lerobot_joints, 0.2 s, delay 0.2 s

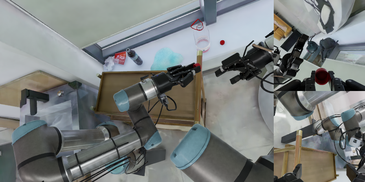R joints 56 -85 89 -40 -64 -54, 380 -211 605, -36 77 -53, 6 58 81, 88. L joints 35 -100 133 -197 -93 -34, 409 -111 649, 52 -81 -28, 60 58 -55, 30. Camera 139 -187 1347, 23 39 -89, 11 -92 -37
{"right_j1.pos": 56.5, "right_j2.pos": -85.2, "right_j3.pos": 89.1, "right_j4.pos": -39.9, "right_j5.pos": -64.0, "right_j6.pos": -54.5, "right_grip.pos": 100, "left_j1.pos": 35.3, "left_j2.pos": -100.0, "left_j3.pos": 133.5, "left_j4.pos": -197.3, "left_j5.pos": -92.6, "left_j6.pos": -34.0, "left_grip.pos": 34}

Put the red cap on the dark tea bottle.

{"right_j1.pos": 63.2, "right_j2.pos": -62.3, "right_j3.pos": 77.0, "right_j4.pos": -9.7, "right_j5.pos": -60.3, "right_j6.pos": -62.2, "right_grip.pos": 100, "left_j1.pos": 35.3, "left_j2.pos": -100.0, "left_j3.pos": 133.5, "left_j4.pos": -197.4, "left_j5.pos": -92.6, "left_j6.pos": -34.0, "left_grip.pos": 0}
